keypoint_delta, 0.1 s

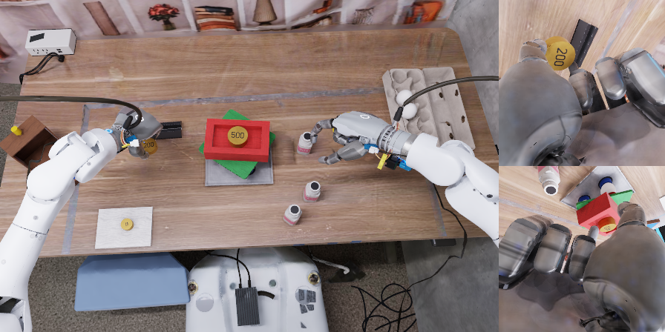R 167 821 373, -48 87 -13, 27 0 -96, 39, tips -53 -139 232, -49 -187 233, -19 -137 131, 1 -142 128, 18 -151 119. L -268 910 425, -34 94 7, 23 1 97, 39, tips -81 141 222, -82 192 223, -42 139 132, -21 145 131, -2 149 119. Camera 1036, 0 93 37, 100 0 0

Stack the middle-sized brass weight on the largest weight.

R500500500499500504501500496t500500500i500500500m500500500 L571479507500500493501501522t500499500i500500500m500500500
